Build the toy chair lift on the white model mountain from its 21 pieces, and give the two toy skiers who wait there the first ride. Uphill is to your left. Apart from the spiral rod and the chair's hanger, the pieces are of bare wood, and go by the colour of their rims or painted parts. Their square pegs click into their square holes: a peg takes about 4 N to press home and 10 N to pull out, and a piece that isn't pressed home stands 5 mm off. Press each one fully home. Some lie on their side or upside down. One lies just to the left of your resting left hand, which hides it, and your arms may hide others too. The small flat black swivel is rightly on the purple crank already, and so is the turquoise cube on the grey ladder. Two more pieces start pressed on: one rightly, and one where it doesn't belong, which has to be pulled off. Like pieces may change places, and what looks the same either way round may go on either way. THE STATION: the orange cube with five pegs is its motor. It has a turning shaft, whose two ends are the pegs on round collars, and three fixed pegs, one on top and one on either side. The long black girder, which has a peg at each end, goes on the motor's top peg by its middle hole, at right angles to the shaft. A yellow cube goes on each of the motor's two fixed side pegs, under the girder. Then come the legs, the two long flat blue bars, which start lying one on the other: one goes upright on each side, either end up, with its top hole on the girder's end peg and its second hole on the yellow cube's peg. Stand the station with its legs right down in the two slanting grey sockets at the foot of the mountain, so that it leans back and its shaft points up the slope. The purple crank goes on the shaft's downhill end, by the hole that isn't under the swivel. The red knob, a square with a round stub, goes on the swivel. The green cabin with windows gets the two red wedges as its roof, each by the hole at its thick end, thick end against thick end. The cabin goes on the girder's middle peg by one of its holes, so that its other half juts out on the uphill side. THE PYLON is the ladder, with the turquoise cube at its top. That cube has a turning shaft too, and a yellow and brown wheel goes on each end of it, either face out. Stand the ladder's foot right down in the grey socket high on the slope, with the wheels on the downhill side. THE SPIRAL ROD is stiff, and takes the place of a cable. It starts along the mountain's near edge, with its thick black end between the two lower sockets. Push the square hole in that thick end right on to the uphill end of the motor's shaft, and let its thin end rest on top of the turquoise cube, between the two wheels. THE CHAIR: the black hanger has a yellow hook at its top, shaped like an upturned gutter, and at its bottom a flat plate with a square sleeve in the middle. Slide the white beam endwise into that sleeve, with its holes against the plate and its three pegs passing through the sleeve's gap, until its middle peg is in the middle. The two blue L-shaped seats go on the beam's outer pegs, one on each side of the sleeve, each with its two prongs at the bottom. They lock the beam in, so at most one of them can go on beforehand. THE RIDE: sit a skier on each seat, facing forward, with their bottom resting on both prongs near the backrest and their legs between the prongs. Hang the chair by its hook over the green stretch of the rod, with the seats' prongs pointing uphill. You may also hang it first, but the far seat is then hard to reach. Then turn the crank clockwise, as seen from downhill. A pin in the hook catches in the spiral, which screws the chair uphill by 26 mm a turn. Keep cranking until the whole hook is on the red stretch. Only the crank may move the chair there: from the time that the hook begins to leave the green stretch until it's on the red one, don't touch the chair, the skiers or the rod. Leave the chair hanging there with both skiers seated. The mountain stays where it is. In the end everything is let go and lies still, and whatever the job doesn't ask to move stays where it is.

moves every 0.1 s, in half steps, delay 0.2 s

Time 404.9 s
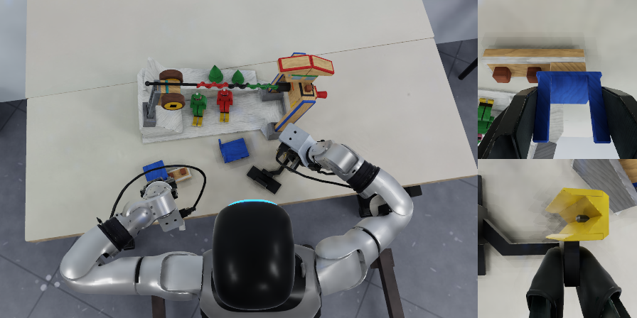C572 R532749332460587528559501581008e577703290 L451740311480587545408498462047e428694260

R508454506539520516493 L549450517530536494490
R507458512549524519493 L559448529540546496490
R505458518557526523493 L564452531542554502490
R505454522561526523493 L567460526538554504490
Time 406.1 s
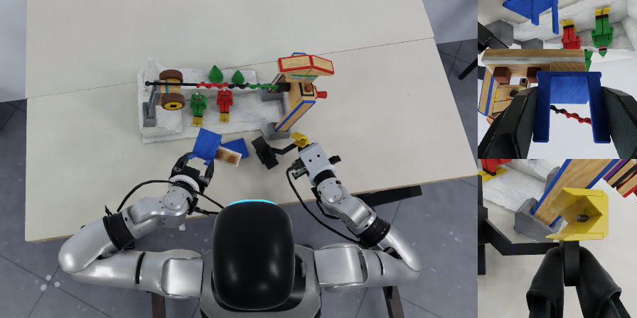C572 R537734336466538586586476545008e582714264 L481717321528555579408493538047e429691267

R496504496 L542494540514542545490
R494502496 L538494546513538549490
R496500496 L529490558515532553490
R496500498 L523486565517528555490
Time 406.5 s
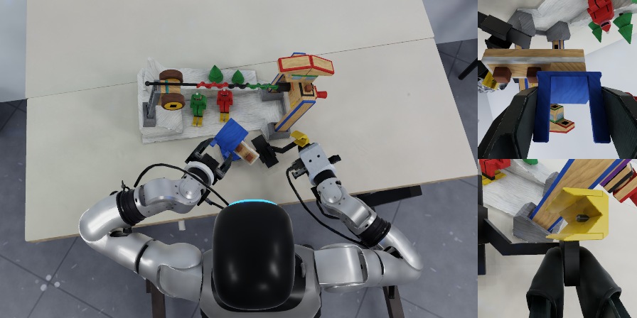C572 R537734336466537587586475545008e583713264 L491713327540552575426470560047e434696281

L510484573517520553490
L502480576517514549490
L503494550512506535490
L509508523509500523490e519476517
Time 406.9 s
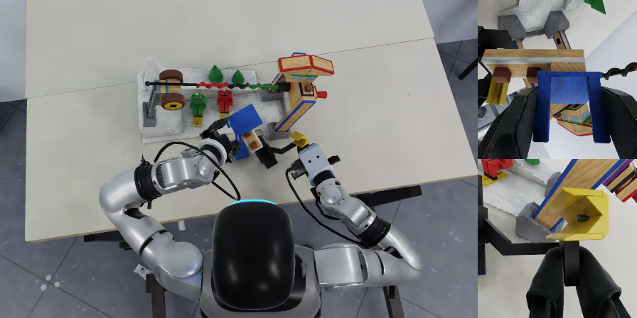C572 R536734336465537586586476545008e583713264 L497709337539556573452444568047e443692293

L508514502503500510490e510488509
L504504502
hold
L502496504
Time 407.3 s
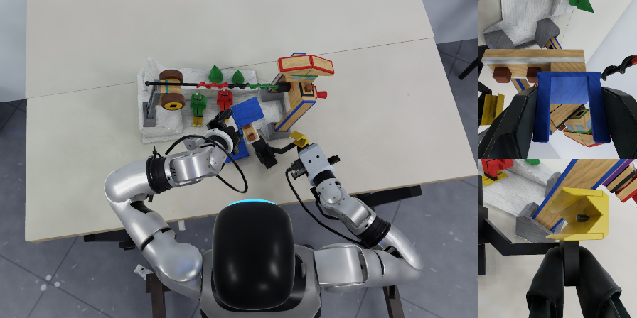C572 R536734336465537586586476545008e583713264 L498710341533557575461436566047e446688296

L502494506
L502494506
L502494504
L502494504
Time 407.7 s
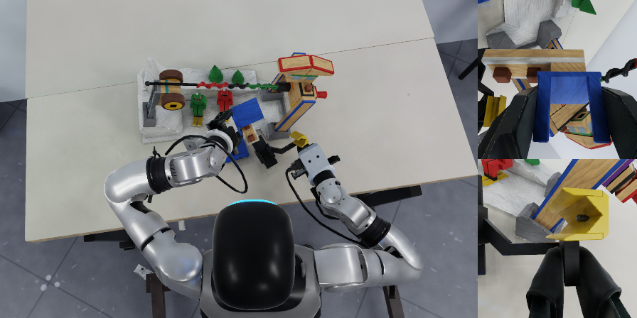C572 R536734336465537586586476545008e583713264 L498711341533557575461436566047e446688296

L502496502
L500498502
hold
hold
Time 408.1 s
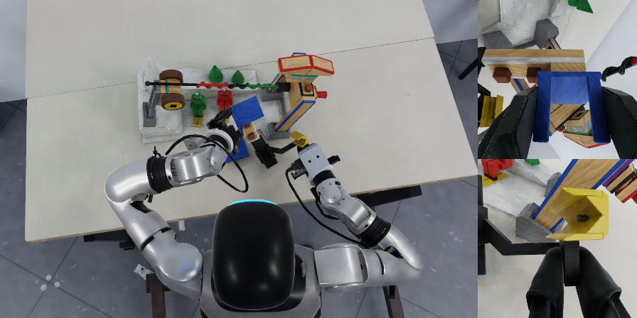C572 R536734336465537586586476545008e583713264 L498710341533556576461435565047e446688297

hold
hold
L506508492504496502490
L515514485510494505490
L517522477508494504490
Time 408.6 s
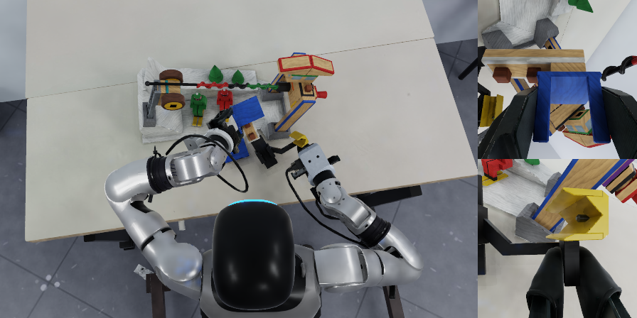C572 R536734336465537586586476545008e583713264 L498710341532556577461434564047e447689297

L513518481506496502490e510500507
L511518487e502488502
L511522489
L511524487
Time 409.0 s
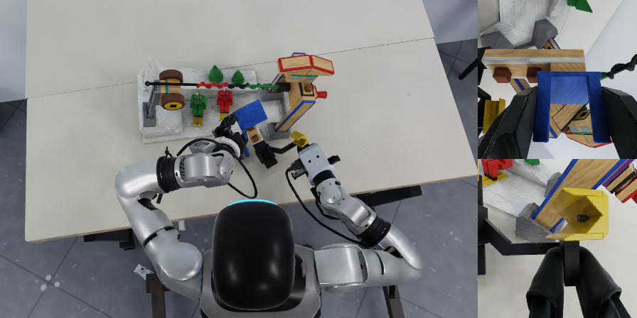C572 R536734336465537586586476545008e583713264 L500712339528552581459430559047e450692299

L509520486
L509520484
R498498500 L511522485496504502490
R498498500 L511520489496502504490
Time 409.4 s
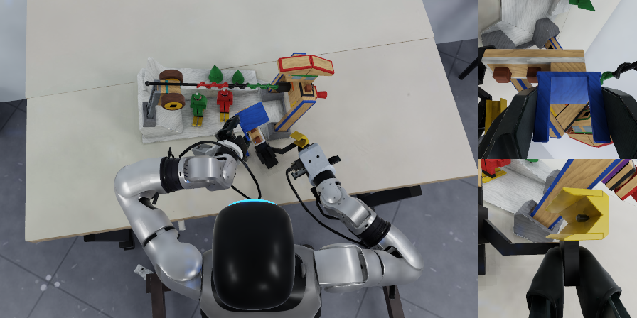C572 R537734336466537586586475545008e583713264 L502714339528550582458430558047e450691299

L513516491494502504490e508492504
L510512495494502502490e508488504
L506510498
L500514494494496496490
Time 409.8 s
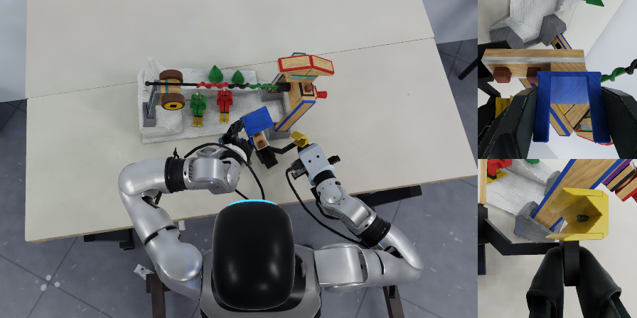C572 R537734336465537586586476545008e583713264 L504715337529551581460430559047e451691300

L494514492497492490490
L495512490496494492490
L495512490494494492490
L493514488492496492490
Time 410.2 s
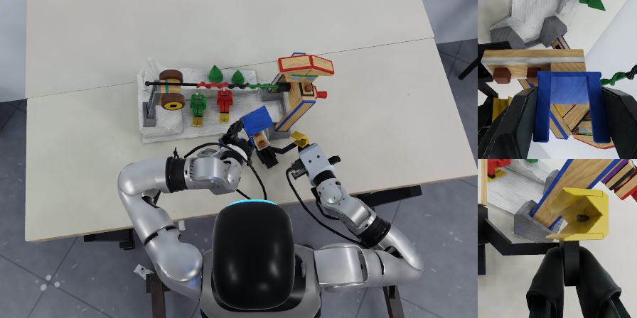C572 R537734336466537586586476545008e583713264 L504717337528551581455432558047e451691300

L491516487493494488490
L497516488492498492490
L505516488490502495490
L507514488490504497490
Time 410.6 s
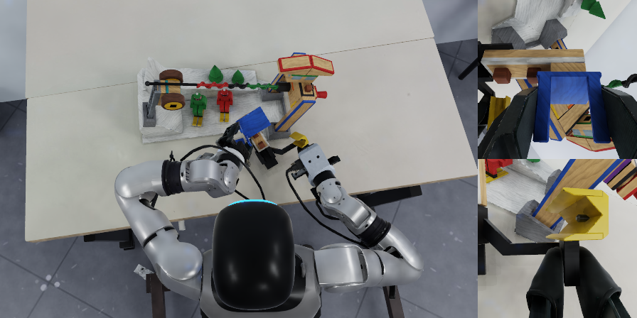C572 R537735336465537586586476545008e583713264 L502718336528550582448436557047e449693298

L505514488492504500490
L505514488492504500490
L505514490494504500490
L505514490494504500490
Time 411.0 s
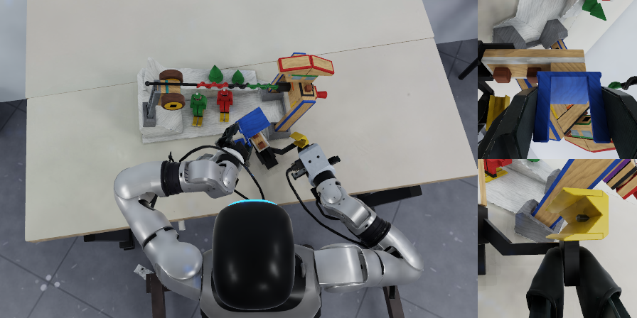C572 R537735336465537586586476545008e583713264 L502718336528550582447437557047e449694298

L505512490494504502490
R498496500 L505510490494504502490
R498496500 L505508490494504502490
R498496500 L504508492
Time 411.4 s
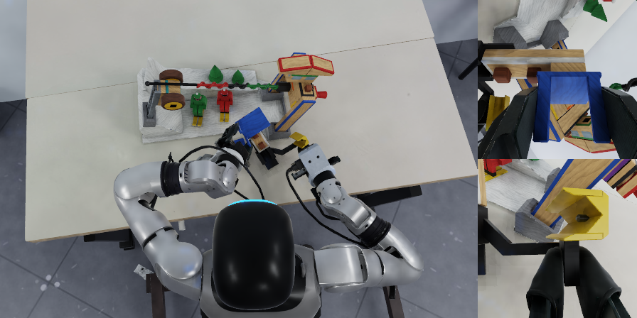C572 R537735336466538586586476545008e583713264 L502718336528551581447438557047e449694298

R500496502 L504506492
R500496502 L504506494
R500496502 L504506494
R500494502 L502504496
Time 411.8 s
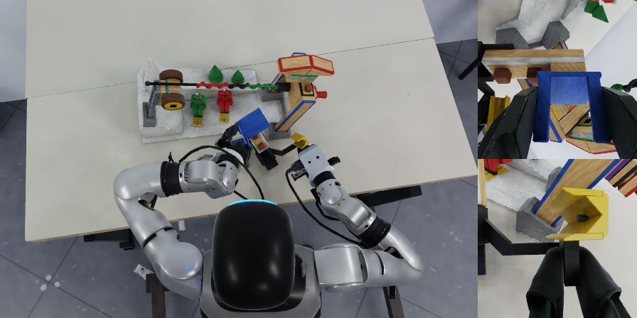C572 R537735335465538586586476545008e583713264 L502719336528551581447438558047e449694298

R500496502 L502504496
R500496502 L502504496
R500496502 L502504496
R500496502 L502504496
R500496502 L502502496
R500496502 L502504496
R500496502 L502504496
L502504496
L502504496
L494496504496504500490
L485488511494506500490
L483478521494512506490
R504504502 L480474531495516512490
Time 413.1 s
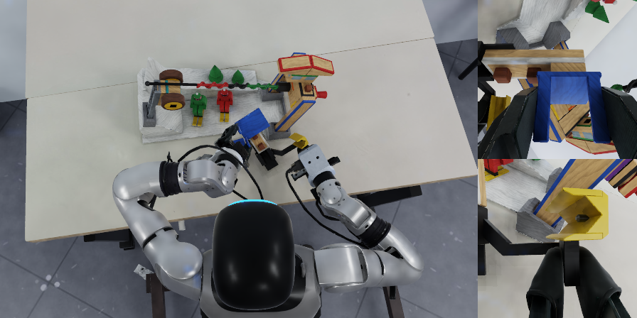C572 R536735335465538586586476546008e583713264 L501718336530553580447439560047e448693297

R506506500 L480472533497514512490
R506510498 L478472535501508510490
R506514496496502496493 L481480527506502508490
R504516496494500496493 L485482525510496505490
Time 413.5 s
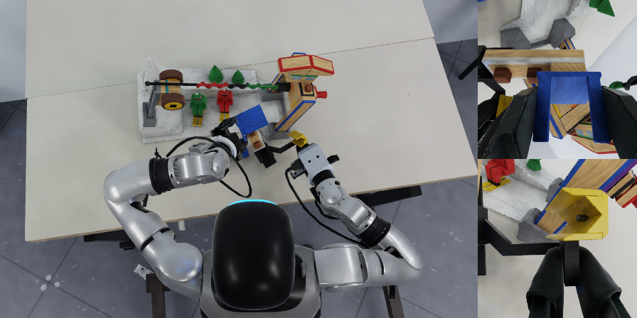C572 R536732336464535587586476545008e583713264 L500716338536560571459442570047e446688296

R504514496494500496493 L485482523512492501490
R502512496496500496493 L487480521512492499490
R500510496 L487478523514492499490
R500508496 L487476523514492499490
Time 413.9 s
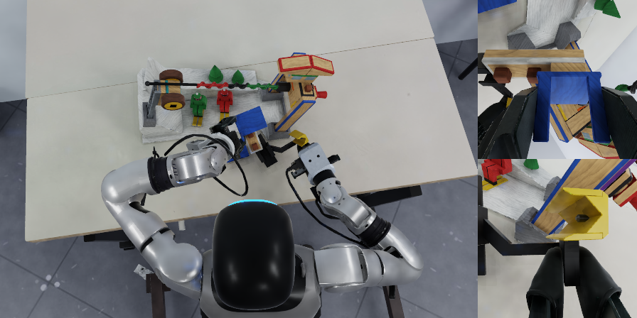C572 R536733336465535587586476544008e583713264 L500716338537563568463442573047e445687296

R498506496 L489478521512492499490
R498506496 L493484514508494498490
R500504496 L498488508506496498490
R500502498 L500492504
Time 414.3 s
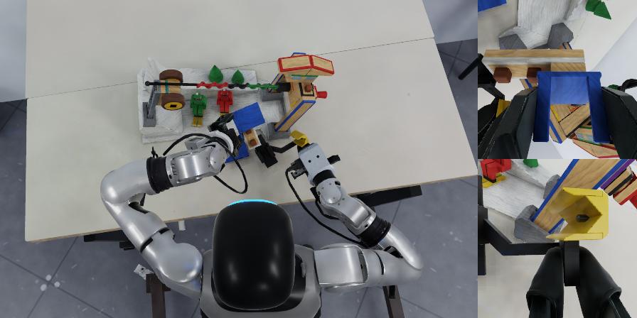C572 R536733336465536587586475544008e583713264 L498715340535561571461440570047e445687295

hold
hold
hold
hold
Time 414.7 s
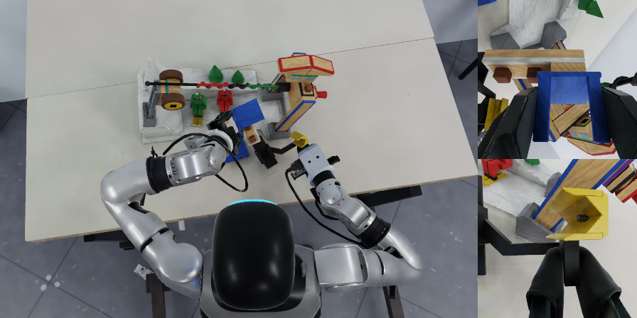C572 R536734336465536586586475545008e583713264 L498714341534559573460438568047e445687296

hold
L506498492508498504490
L511494485518494509490
L515500481516496509490
L513512479508498506490
L507518486
L507520490e504502502
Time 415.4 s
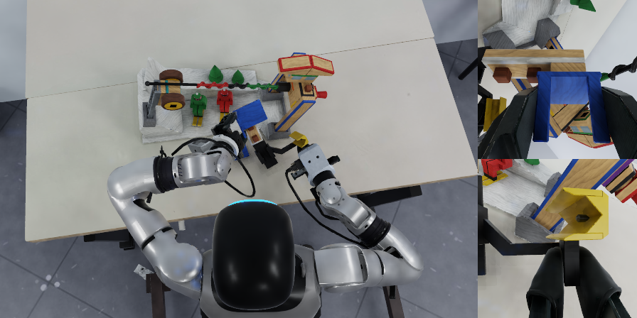C572 R536734336465536587586475545008e583713264 L500713340530553579460432561047e448688298

L506520492e502500502
L509520490
L507520488
R496498502 L509520486
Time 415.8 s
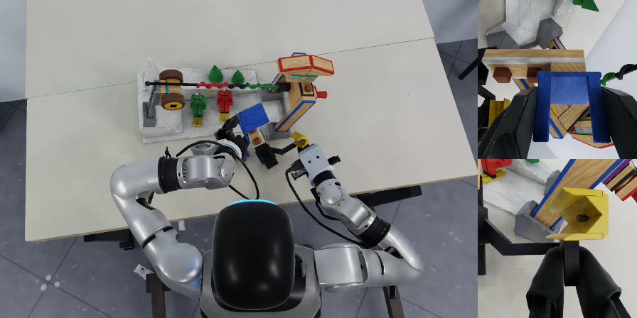C572 R537734336466537586586475545008e583713264 L501714339530552580460431560047e449689298

R496498502 L509518488
R496498500 L511516491
L508512496
L508510498
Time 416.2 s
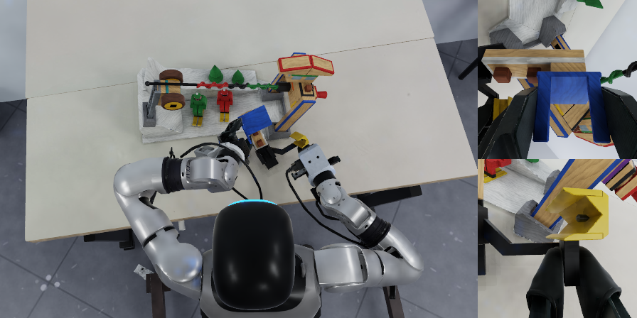C572 R537734336466537586586475545008e583713264 L503716337530552580460431560047e450689299

L500512496496496496490
L494516492497492490490
L494514492496494492490
L493512490496494492490
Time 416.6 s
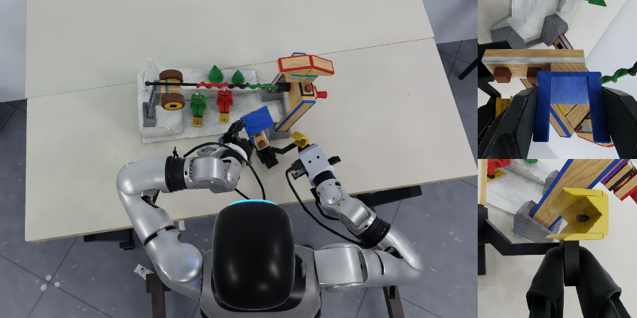C572 R537734336466537587586475544008e583713264 L504716337530552580458431560047e451690300

R498496502 L493514490495494490490
L491516487493494488490
L497516488492498492490
L503518486490502495490
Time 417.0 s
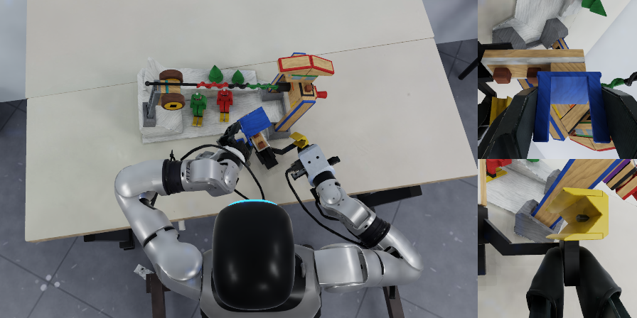C572 R537735336466537586586475545008e583713264 L502718337529551581450435558047e449692299

L505516488492504500490
L505514488492504500490
L505514488492504500490
L505514490494504500490
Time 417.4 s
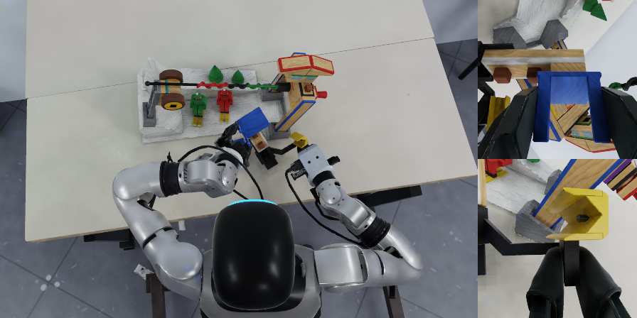C572 R537735336466537586586475545008e583713264 L502718336529551581448437558047e448693298

L505514490494504502490
L505514490494504502490
L505514490494504502490
L505512490494504502490
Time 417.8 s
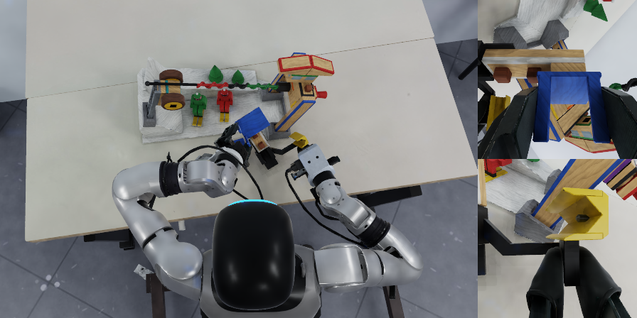C572 R537735336466537586586475545008e583713264 L502718336529551581447438558047e448693298

L504510492
R500496500 L502508492
R500496500 L502508494
R500496502 L502506494
R500496502 L502504496
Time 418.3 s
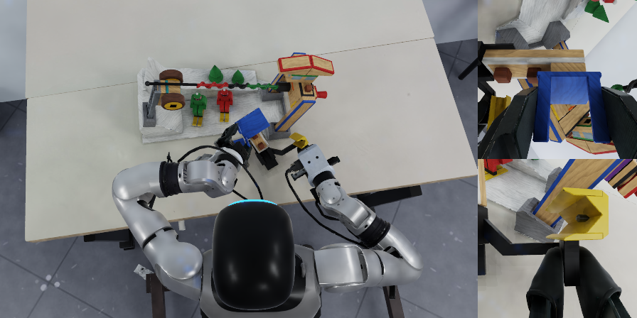C572 R537735335466538586586475545008e583713264 L502719336529552581448438559047e448693298

R500496502 L502504496
R500496502 L504504496
R500496502 L504504496
R500496502 L502504496
L502504496
L502504496
L502504496
L502504496
L504504496
L494496504496502500490
L483488511494506500490
L481480521492512504490
R504502500 L478474529495514510490
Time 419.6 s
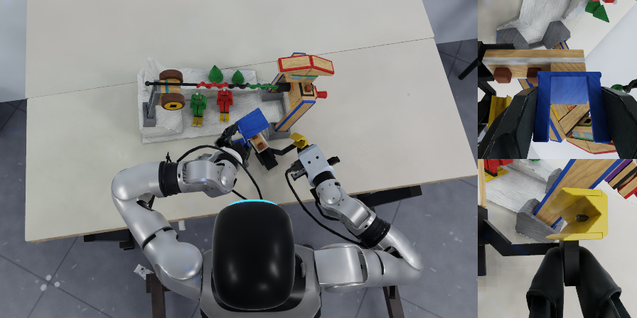C572 R536735335465537586586476545008e583713264 L501718336530552580448439560047e448692297

R504506498 L480470535499512510490
R506510498494500496493 L476470535503508512490
R508516496494500496493 L476478529506500508490
R510518497492502494493 L479482523508494504490
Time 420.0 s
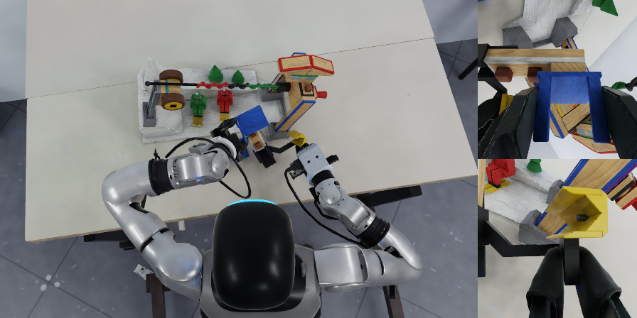C572 R535732336464534587586476545008e583713265 L501716338538559571458442570047e445688296

R512518497494502494493 L479484521508490502490
R512514499496504496493 L479482523510490503490
R510512499496504496493 L479482523510490503490
R510510499 L479478525512490501490
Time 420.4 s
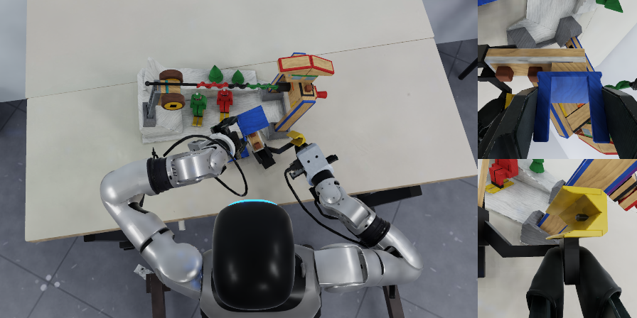C572 R535732336462534586585477547008e583713265 L501716338539562568463443573047e445687295

R508508498 L479480523512490501490
R508508500 L479480521512490501490
R508510500 L479480521512488501490
R508510498 L479480521512488503490
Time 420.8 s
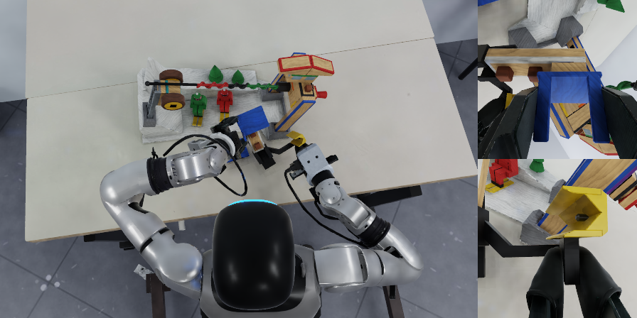C572 R535732336463534586585477546008e583713264 L501716338540562568463443574047e445687295

R506508498 L479482521512488503490
R506508498 L479482521510490503490
R494506496 L497480516508496494490
R484496495500492504493 L508484508506500494490
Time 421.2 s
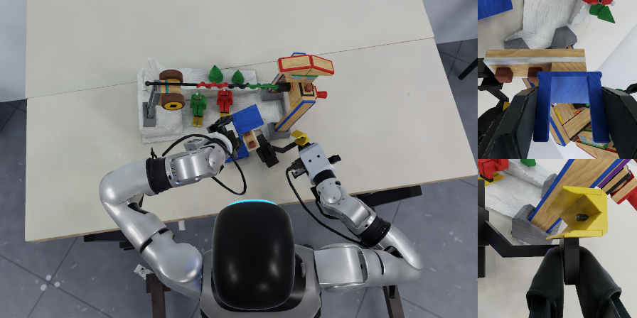C572 R538734336468536587587474543008e583713264 L497716339534562570462441571047e444687295

R486494495500494504493 L506490504
R490496497 L504496502
R494498498
hold
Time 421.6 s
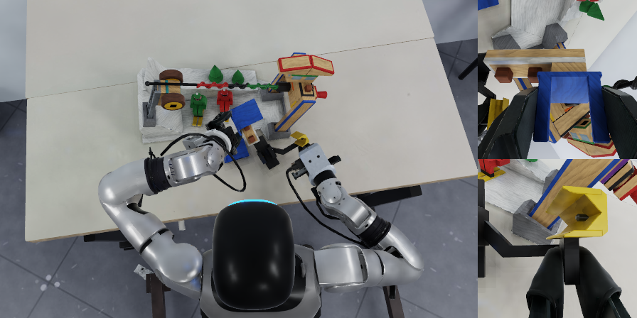C572 R537734336466537586586475545008e583713264 L497714341535559573460439569047e444686295

hold
hold
hold
L508500496504500502490
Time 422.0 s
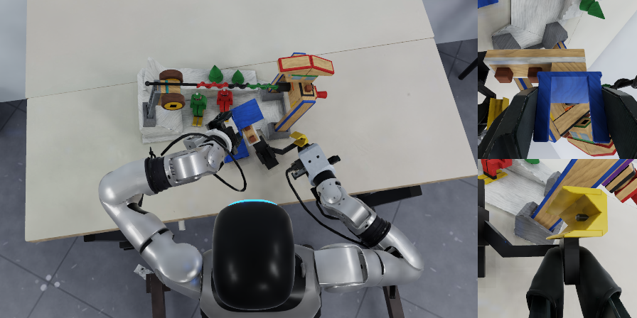C572 R537734336465537586586475545008e583713264 L498714341535559573460439569047e444686295

L514500495508502504490
L517508489506502504490
L511512487
L509520486e504496504
L507522488e502494502
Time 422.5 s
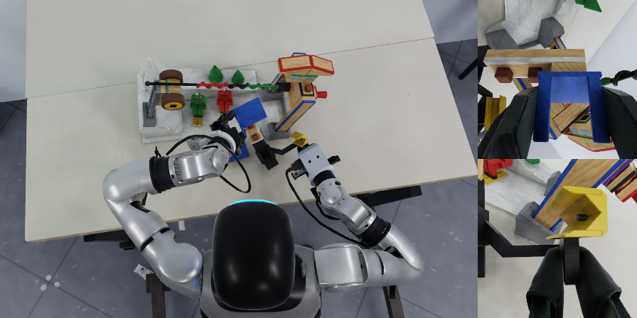C572 R537734336465537586586475545008e583713264 L500714341534556575460436566047e446687296

L507524488
L507522486
L507520484
L507522482494502504490
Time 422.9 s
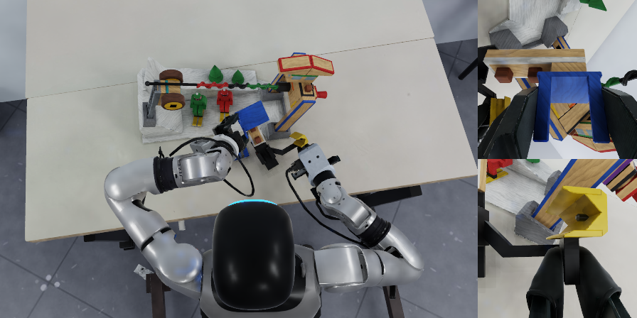C572 R537734336465537586586475545008e583713264 L501715340534555576460435565047e447687297

L509520486496502504490
L509518490
L508514496
L506510498
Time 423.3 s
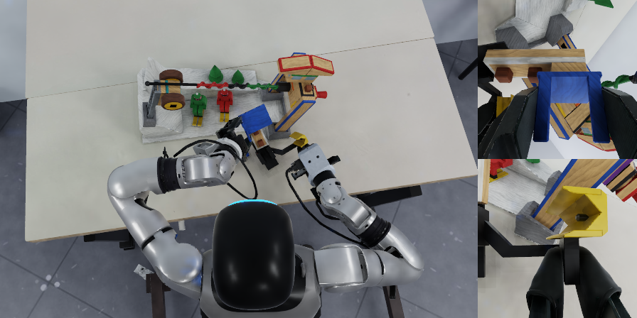C572 R537734336465537586586475545008e583713264 L503717339535555576461435565047e448688298

L498514494494494496490
L491516489494490492490
L491514489494492492490e490502493
L491514487492494494490e488500491
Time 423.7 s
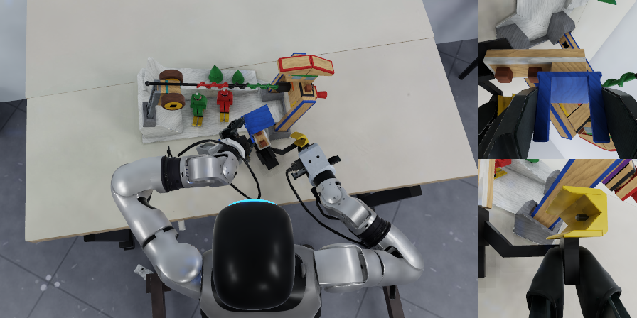C572 R537734336466537586586475545008e583713264 L504717339535555576459436565047e449688298

L491518487490494491490
L489522485491494489490
L495520486490496493490
L501520484490500495490
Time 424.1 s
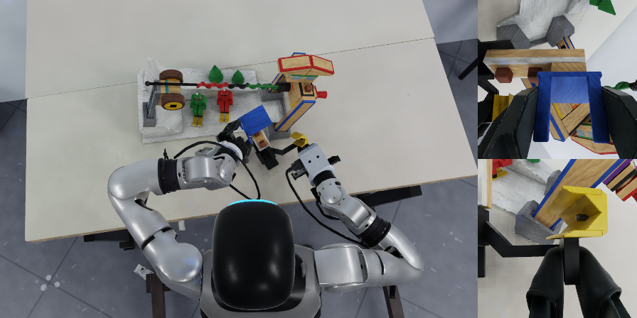C572 R537734336465537586586475545008e583713264 L503718338534554577451440563047e447689297

L503518486490502499490
L503516488490504499490
L503514488492504502490
L503514488492504502490
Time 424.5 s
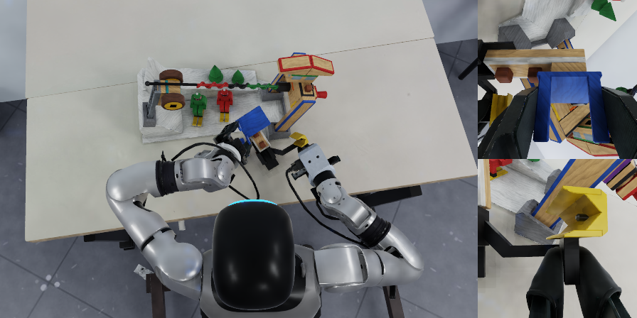C572 R537734336465538586586475545008e583713264 L502719337534554577448442563047e446690296

L503514488494504502490
L503514488492504502490
L503514488494504502490
L503512490494504502490
L505510490494502502490
